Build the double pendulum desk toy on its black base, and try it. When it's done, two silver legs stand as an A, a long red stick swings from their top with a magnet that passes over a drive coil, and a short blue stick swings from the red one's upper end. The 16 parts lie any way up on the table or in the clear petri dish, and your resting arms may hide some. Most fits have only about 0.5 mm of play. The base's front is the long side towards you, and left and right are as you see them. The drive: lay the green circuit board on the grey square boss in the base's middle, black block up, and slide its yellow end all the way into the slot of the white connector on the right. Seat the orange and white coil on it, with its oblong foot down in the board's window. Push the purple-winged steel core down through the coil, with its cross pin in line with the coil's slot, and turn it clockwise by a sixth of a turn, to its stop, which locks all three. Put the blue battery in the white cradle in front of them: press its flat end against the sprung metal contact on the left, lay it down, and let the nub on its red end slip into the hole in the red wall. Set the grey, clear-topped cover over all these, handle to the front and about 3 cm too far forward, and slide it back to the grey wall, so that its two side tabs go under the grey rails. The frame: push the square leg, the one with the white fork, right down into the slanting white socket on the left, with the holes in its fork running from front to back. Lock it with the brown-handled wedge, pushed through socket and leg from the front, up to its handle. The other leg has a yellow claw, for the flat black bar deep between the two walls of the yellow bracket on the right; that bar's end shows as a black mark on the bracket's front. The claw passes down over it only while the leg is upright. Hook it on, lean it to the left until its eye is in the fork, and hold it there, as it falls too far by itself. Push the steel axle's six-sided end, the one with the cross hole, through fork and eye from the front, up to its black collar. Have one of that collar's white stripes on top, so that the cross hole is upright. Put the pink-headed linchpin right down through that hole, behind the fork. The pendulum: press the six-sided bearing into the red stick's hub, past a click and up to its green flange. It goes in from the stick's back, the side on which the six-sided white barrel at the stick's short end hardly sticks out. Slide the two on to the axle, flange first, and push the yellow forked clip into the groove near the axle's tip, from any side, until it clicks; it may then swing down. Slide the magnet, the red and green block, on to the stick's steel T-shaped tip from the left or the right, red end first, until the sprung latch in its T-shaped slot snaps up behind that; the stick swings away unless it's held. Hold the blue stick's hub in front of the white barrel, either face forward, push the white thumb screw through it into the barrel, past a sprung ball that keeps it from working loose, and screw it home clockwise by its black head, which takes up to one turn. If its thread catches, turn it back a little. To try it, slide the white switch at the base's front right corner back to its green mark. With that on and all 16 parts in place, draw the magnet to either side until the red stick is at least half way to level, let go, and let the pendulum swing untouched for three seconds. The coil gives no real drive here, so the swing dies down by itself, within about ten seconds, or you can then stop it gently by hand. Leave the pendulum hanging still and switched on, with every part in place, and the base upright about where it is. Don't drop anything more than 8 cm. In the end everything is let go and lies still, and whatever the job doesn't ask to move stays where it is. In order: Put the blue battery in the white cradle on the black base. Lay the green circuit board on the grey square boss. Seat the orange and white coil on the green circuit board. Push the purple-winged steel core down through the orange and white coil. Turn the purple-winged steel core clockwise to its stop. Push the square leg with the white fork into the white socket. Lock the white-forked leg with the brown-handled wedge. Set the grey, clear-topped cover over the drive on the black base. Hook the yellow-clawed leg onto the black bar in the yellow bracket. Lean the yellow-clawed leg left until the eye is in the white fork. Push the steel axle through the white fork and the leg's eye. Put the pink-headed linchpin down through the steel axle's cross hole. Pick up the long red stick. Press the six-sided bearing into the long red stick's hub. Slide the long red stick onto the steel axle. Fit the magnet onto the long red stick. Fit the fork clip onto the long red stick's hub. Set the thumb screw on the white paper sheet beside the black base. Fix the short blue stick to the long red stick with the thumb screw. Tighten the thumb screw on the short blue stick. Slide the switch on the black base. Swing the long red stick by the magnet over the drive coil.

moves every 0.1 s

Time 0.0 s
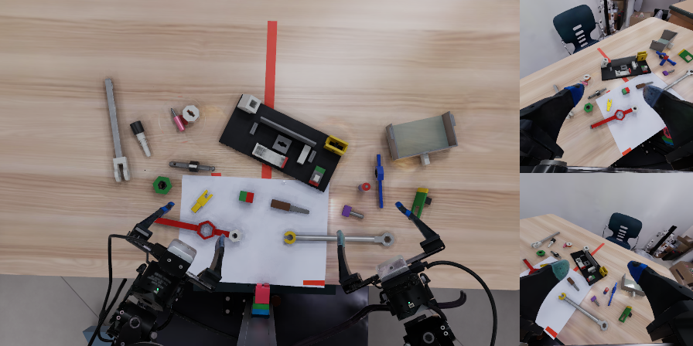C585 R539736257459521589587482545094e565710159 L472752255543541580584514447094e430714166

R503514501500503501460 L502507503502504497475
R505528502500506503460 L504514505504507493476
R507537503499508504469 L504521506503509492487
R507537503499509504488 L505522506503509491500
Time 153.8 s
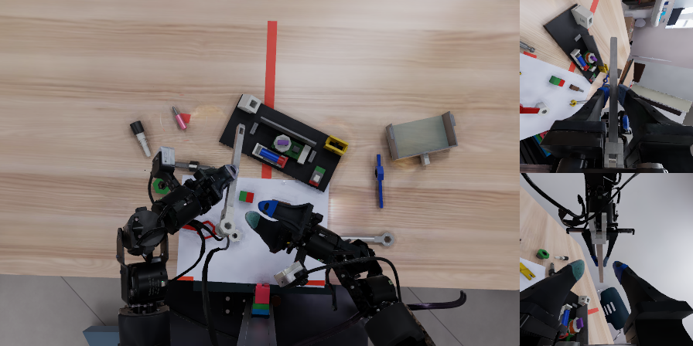C585 R492753259413474543541414531045e558735197 L487756276567552553541415531012e453740195

hold
hold
R492498505500499501476
R486496508500499502476
R488496508501499501488
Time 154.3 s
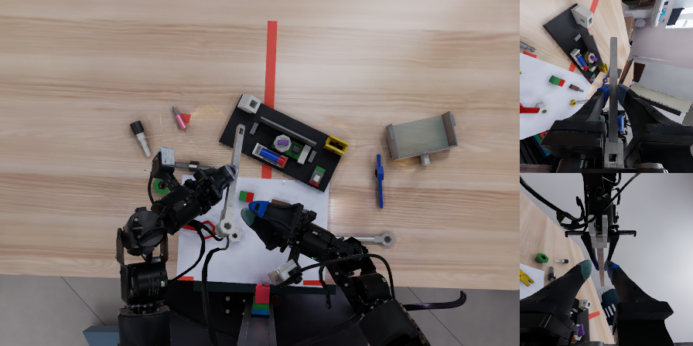C585 R489752260413473542542415532023e556736198 L487756276567552553541415531012e453739195

R490497508
R491498507501499500500
R491496506
R494497505
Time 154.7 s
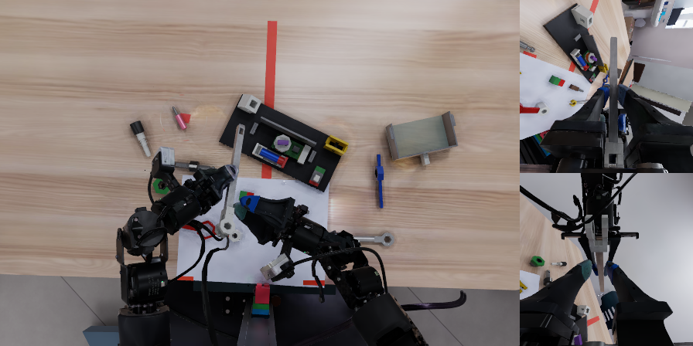C585 R485751262413472541542415532022e553737201 L487756276567552553541415531012e453739195

R494497505
R493497505
R493497505
R493497504
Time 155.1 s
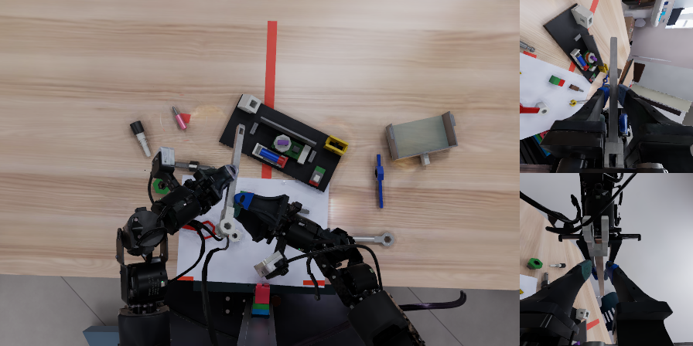C585 R483750263413472541542415532022e552737202 L487756276567552553541415531012e453739195

R496498503
R498498502501500500477
R500498502501500500477
R499499502500500500489
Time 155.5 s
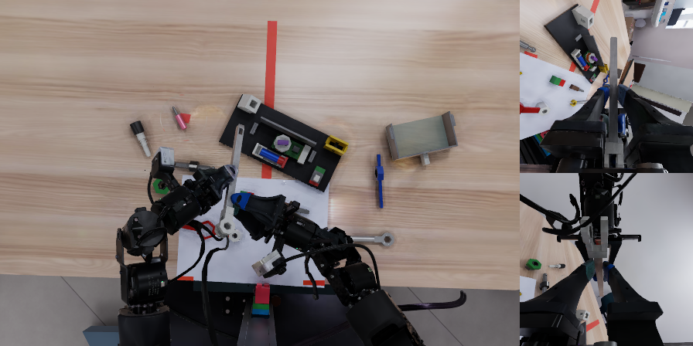C585 R482750263413472541542415532012e551737202 L487756276567552553541415532012e453739195

R500499502500500500489
R500499502500500500489
hold
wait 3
L500500500500501500514
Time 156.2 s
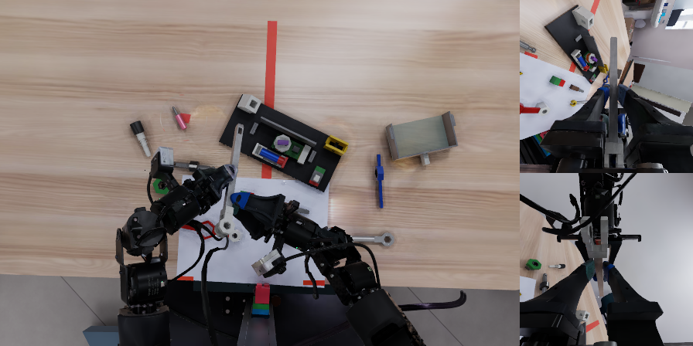C585 R482750263413472541542415532012e551737202 L487756276567552553541415532012e453739195

L500500500500501500508
L500501499500500500505
L499502501
L499501501
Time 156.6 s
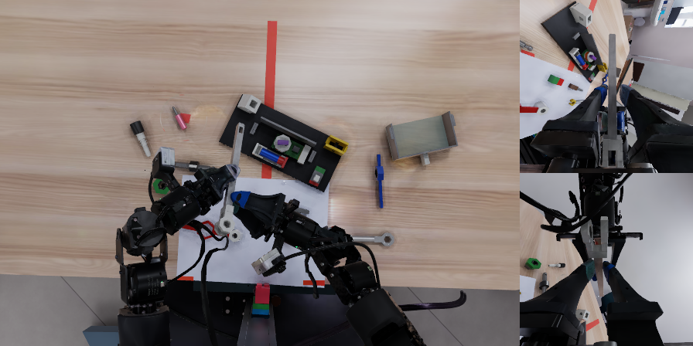C585 R482750264413473541542415532012e551737202 L487756276568551552541414531021e452739195

hold
L492496495
L485491490
L479487486
L478485484
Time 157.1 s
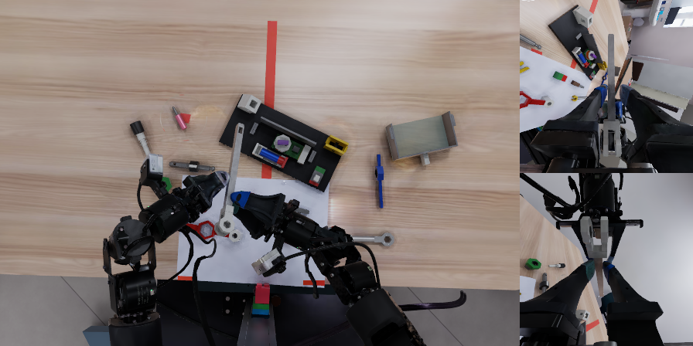C585 R482750264413473541542415532012e552737202 L482752272568551553541414530021e450739192

R502496497496501502490 L486491490e502499494
R505491495491502504490 L494498497e507502500
R506487492486502506490
R508486492484503507490
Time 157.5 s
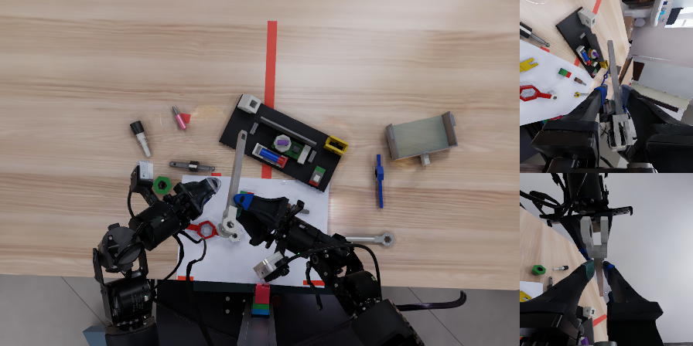C585 R484746263416474548548424543012e554736197 L479751270568552552541415531021e450738191

R508486494484502508490
R507489496484501507490
R506492499484500507490
R505494501484500507490
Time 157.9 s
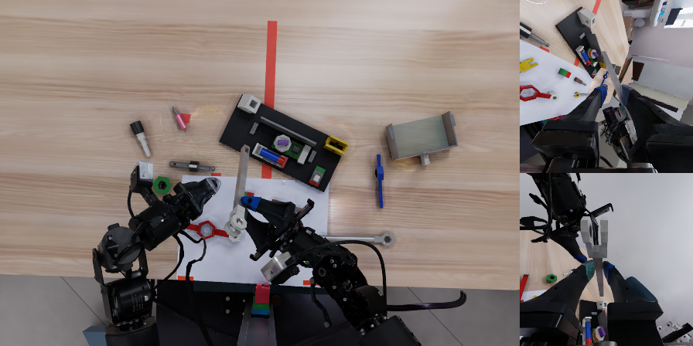C585 R487742262420477555556442558012e557735192 L479750270568552552541414531021e451738191

R503496501484498507490
R502497501484497507490
R501498501484496507490
R501498500484495507490
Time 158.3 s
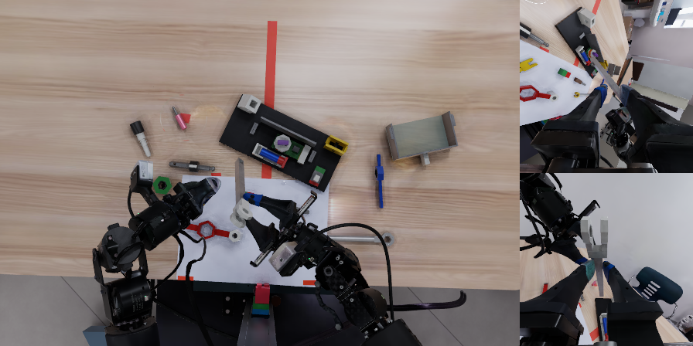C585 R488741263420481556559461571012e558734191 L479750270568551553541414531020e451738191

R499499501484494507490
R498500503485493507490
R498501505488493506490
R499500508491494504490
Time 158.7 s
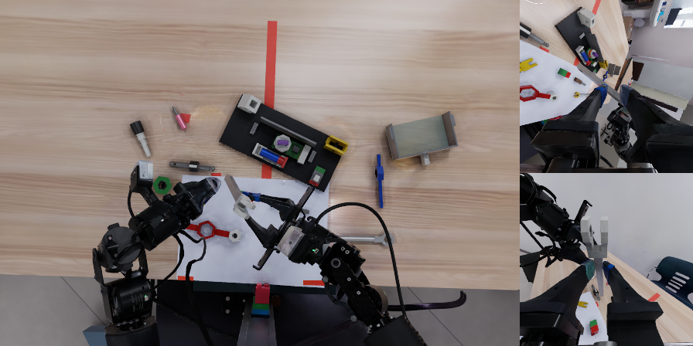C585 R487742264416485552554484583012e558734192 L479750270568551553541414531020e451738191

R499501508492494504490
R499500505495497503490
R499501506496498502490
R498502506494496503490
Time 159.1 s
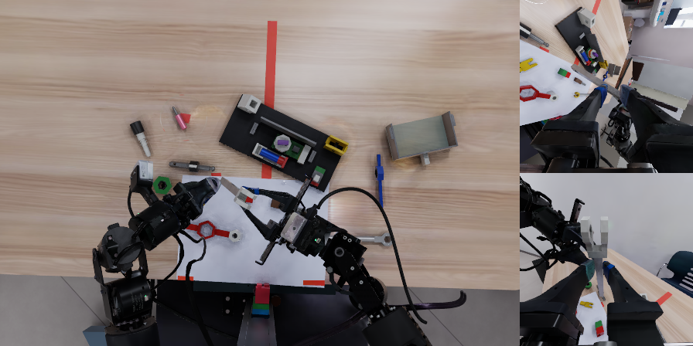C585 R487742266413486548549496587012e558735196 L479750270568551552541414531020e451738191

R498500507494496503490
R499500504497497501490e506498511
Re507497508
hold
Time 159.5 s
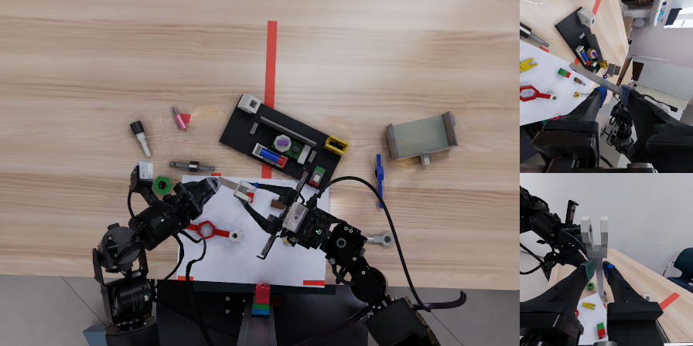C585 R486742268412486546546500589012e559735199 L479750270568551552541414531020e451738191

hold
hold
hold
L493495497503501504524
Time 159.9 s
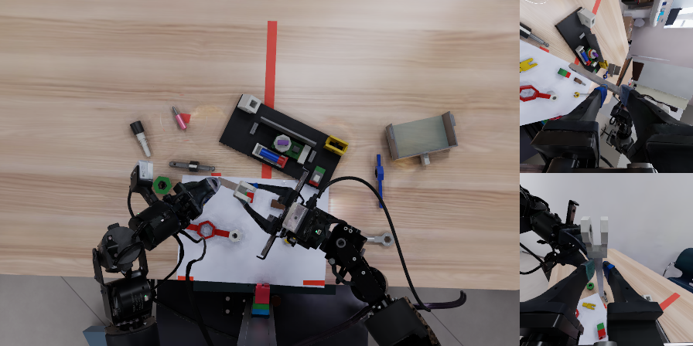C585 R486742268412486546546500589012e559735199 L479750270568551553541414531020e451738191

L487491493506503508524
L480487489510504512514
L477486487511504514500
L478486487512504515500
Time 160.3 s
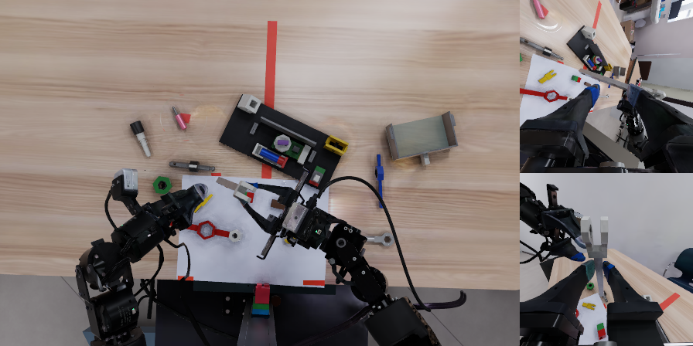C585 R486742268412486546546500589012e559735199 L472745266562554557556419517044e446736186

L480488488512505514500
L484491489511505514500
L487493490511504514500
L491495490512504514500
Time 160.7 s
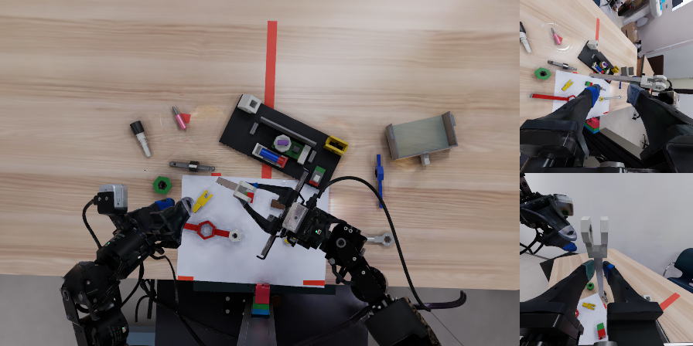C585 R486742268412486546546500589012e559735199 L466741262555555563571430499044e444733180

L492498491512504515500
L495499492511504514500
L497499492511504513500
L499500493512504512500
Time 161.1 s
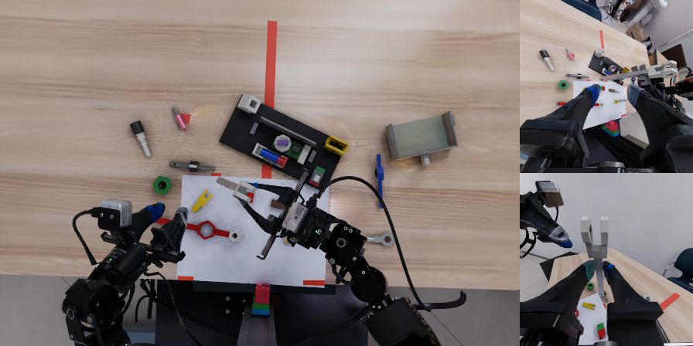C585 R486742268412486546546500589012e559735199 L463741259547554569584448483044e446730173

L499501493512504512500
L501503493511504513500
L502503493511504513500
L506503493511505511500
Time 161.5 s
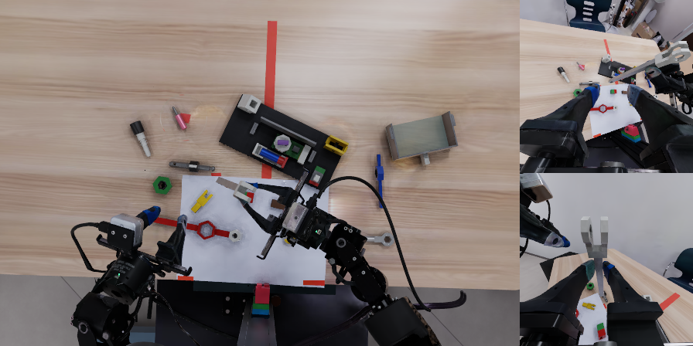C585 R486742268412486546546500589012e559735199 L462742258541552575591468473044e450727167

L507504493511505511500e503484482
L508506494511505511500e499482483
L511508493510506512500
L514511494510506512500
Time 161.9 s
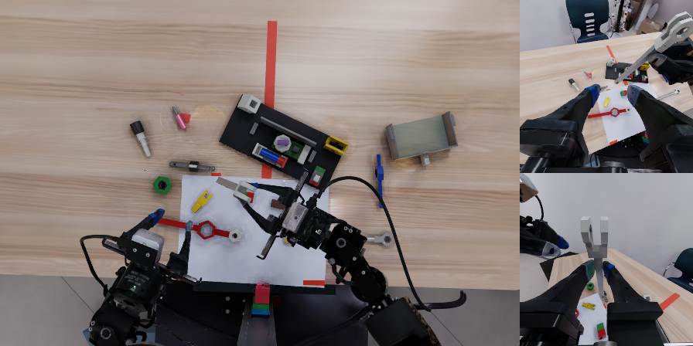C585 R486742268412486546546500589012e559735199 L464744256535545582593496462044e454721161

L516513495511505510500e502489490
L520516497511505510500e493489493
L522520496510505511500
L523518499509505509500
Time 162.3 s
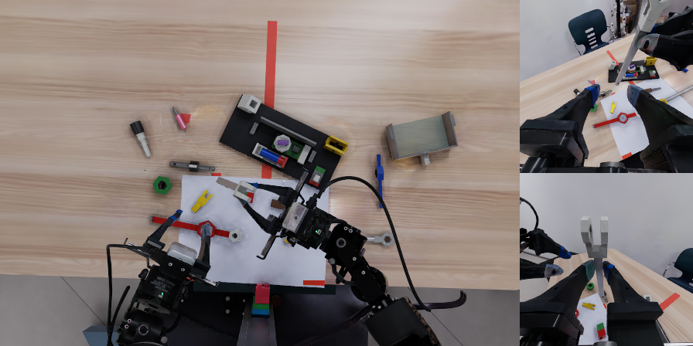C585 R486742268412486546546500589012e559735199 L471751256534537586588520457044e454719159

L520517501506503507500e490503504
L517512502506502505500e487504506
L512506501504503503500
L508505503502502501500
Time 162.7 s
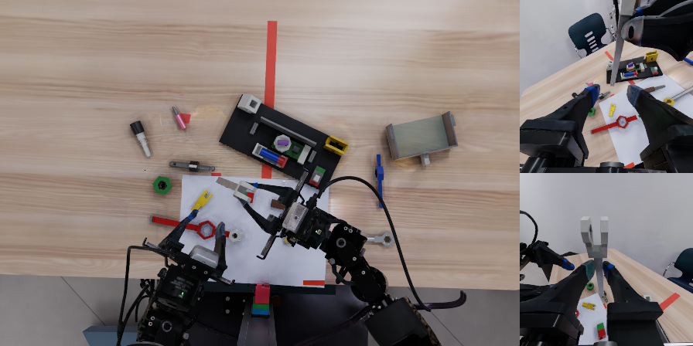C585 R486742268412486546546500589012e559735199 L476756256533534588586528457044e452720160

L506503507
L506503507501501501500e490507509
L505503506e489506508
L506504504501502501500
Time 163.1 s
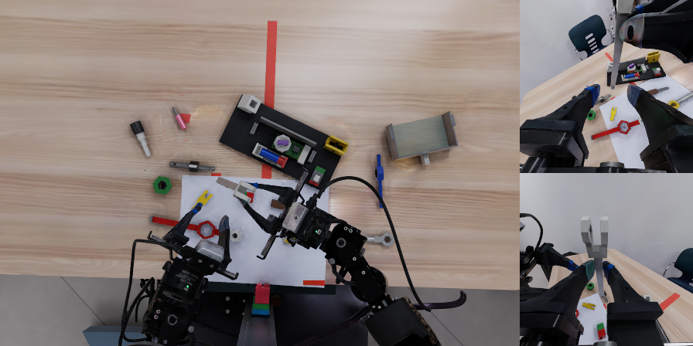C585 R486742268412486546546500589012e559735199 L478757259533533588585530457044e450723163

L506503505
L505503505501501501500
L504502504
L502501501
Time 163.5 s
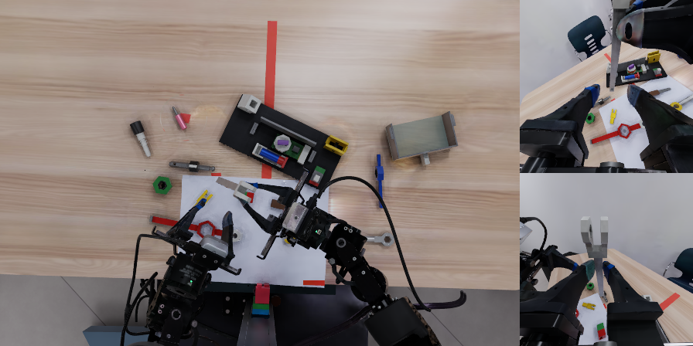C585 R486742268412486546546500589012e559735199 L479758261533533588584532456044e450725165

Le494500502
Le494499501
L502499499
hold
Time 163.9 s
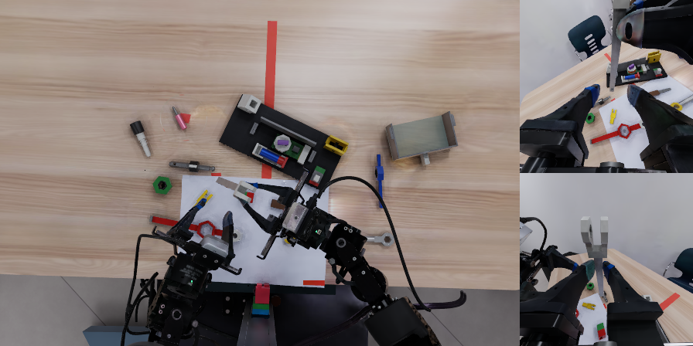C585 R486742268412486546546500589012e559735199 L479758261533533588584532457044e450725165

hold
hold
hold
hold
